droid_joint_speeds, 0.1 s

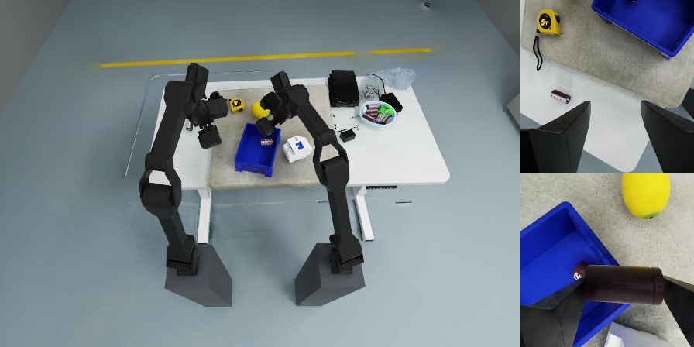R joints 20 132 126 -60 -6 -19, 501 -44 113, 34 24 -91, 64 -77 4, 58. L joints -10 103 111 -76 1 61, 396 179 228, 37 -8 -93, -89 -33 -33, 43. Camera -192 8 920, 50 0 -86, -1 -100 -1

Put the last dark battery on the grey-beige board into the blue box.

[0.69, -0.08, 0.03, -0.54, 0.34, 0.25, 0.45, 0.00, 0.00, 0.00, 0.00, 0.00, 0.00, 0.49]
